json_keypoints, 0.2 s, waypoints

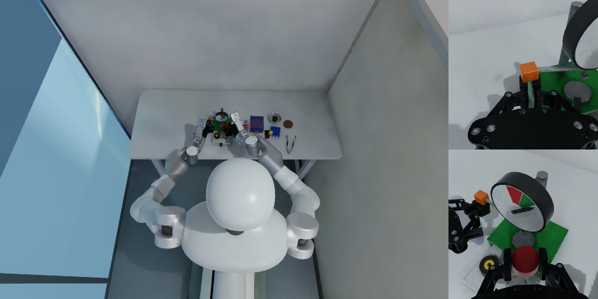R 607 59 105, 72 51 -47, 58 -81 0, 31. L 644 166 91, 96 -24 -18, -24 -97 0, 5. Camera -165 26 1303, 46 3 -89, 7 -100 0
{"right": {"points": [520.3, -3.0, 161.3, 591.8, 79.3, 105.2, 621.3, 38.0, 105.1]}, "left": {"points": [529.7, 194.4, 112.1, 641.3, 153.8, 91.0, 647.3, 177.9, 91.0]}}

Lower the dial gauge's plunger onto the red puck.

{"right": {"points": [523.0, 0.3, 150.4, 597.8, 78.1, 94.2, 621.0, 45.2, 94.0]}, "left": {"points": [530.4, 195.6, 114.0, 642.5, 156.0, 93.6, 648.1, 179.1, 93.6]}}
